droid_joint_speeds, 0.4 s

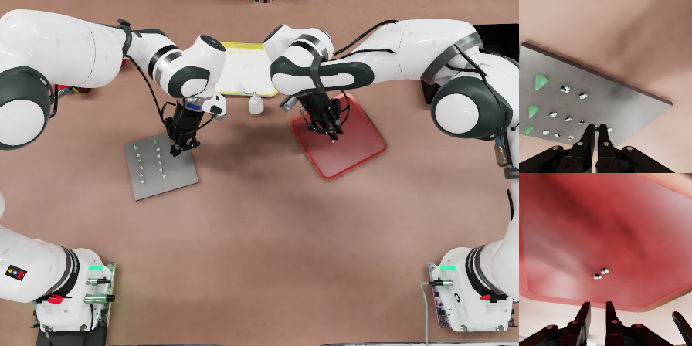R joints 22 55 27 -76 -24 80 4, 403 -202 54, -45 -55 -70, 78 -63 0, 20. L joints -22 29 -18 -115 12 107 -3, 346 277 61, -41 41 -82, -70 -72 -1, 8. Camera -93 15 1045, 35 1 -94, 0 -100 -1

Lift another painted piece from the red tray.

[0.02, 0.07, -0.03, 0.01, -0.01, 0.06, 0.00, 0.78, -0.01, 0.08, 0.02, 0.01, 0.03, 0.07, -0.02, 1.00]
